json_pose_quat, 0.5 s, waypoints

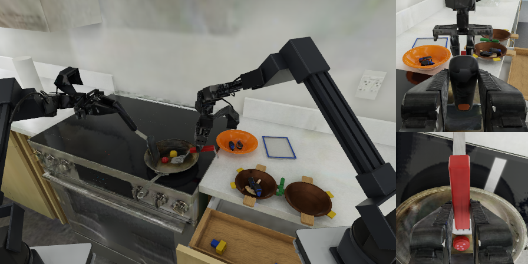R 488 -40 86, 1 7 -100, -98 22 0, 16. L 529 231 240, -17 -99 -5, -99 17 0, 28. Camera -186 16 596, 84 -6 -54, -8 -100 0
{"right": {"position": [0.488, -0.040, 0.086], "rotation": [0.027, -0.626, 0.779, 0.023], "gripper": 0.016}, "left": {"position": [0.529, 0.231, 0.240], "rotation": [0.526, 0.466, -0.553, 0.448], "gripper": 0.028}}

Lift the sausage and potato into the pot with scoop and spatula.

{"right": {"position": [0.490, -0.041, 0.076], "rotation": [0.026, -0.626, 0.779, 0.023], "gripper": 0.000}, "left": {"position": [0.529, 0.233, 0.237], "rotation": [0.526, 0.468, -0.551, 0.448], "gripper": 0.000}}
